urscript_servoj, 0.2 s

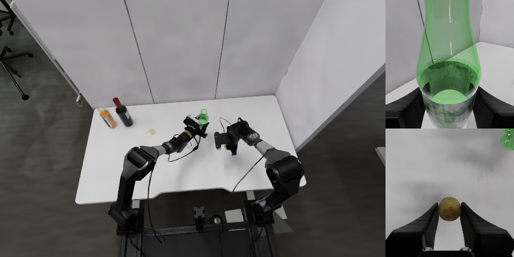R joints 20 95 -61 0 53 -72, 303 -188 127, 12 9 -99, 99 3 12, 30. L joints -42 124 -71 0 -34 7, 448 -72 144, 73 -63 -26, -67 -73 -11, 55. Camera -136 -6 1068, 51 -1 -86, -6 -100 -3
servoj([0.3473, 1.6621, -1.0707, -0.0072, 0.9269, -1.2552]) # right
rq_move(179) # right
servoj([-0.7244, 2.1659, -1.2439, 0.0066, -0.5962, 0.1229]) # left
rq_move(114) # left

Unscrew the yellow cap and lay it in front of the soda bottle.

servoj([0.3103, 1.7320, -1.0025, 0.0003, 0.8710, -1.2616]) # right
rq_move(255) # right
servoj([-0.7206, 2.1494, -1.2549, 0.0221, -0.5579, 0.0295]) # left
rq_move(216) # left
